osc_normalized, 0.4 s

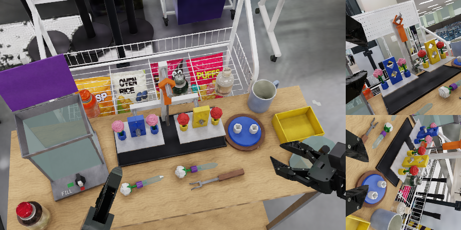R 460 -266 213, 70 52 -49, 61 -79 4, 45. L 446 168 287, 90 -35 -26, -10 41 -91, 47. Camera 152 77 1088, 47 -8 -88, -17 -99 0

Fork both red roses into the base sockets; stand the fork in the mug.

[0.011, 0.197, -0.121, -0.190, 0.086, 0.383, 0.06, 0.000, 0.000, 0.000, 0.000, 0.000, 0.000, -0.02]
